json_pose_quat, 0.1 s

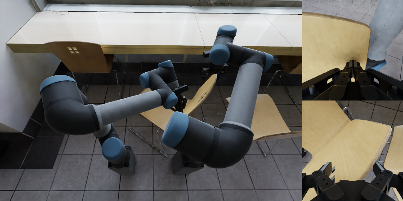R 358 -323 79, -11 -10 -99, 19 -98 8, 85. L 169 -132 3, -66 -34 -67, -46 89 0, 1. Camera -192 48 684, 55 -1 -83, 0 -100 1
{"right": {"position": [0.358, -0.323, 0.079], "rotation": [0.046, 0.992, 0.095, -0.062], "gripper": 0.085}, "left": {"position": [0.169, -0.132, 0.003], "rotation": [0.396, 0.215, -0.887, 0.094], "gripper": 0.001}}

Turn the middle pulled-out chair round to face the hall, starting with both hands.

{"right": {"position": [0.362, -0.322, 0.081], "rotation": [0.045, 0.993, 0.097, -0.059]}, "left": {"position": [0.168, -0.136, 0.006], "rotation": [0.397, 0.217, -0.886, 0.099], "gripper": 0.000}}
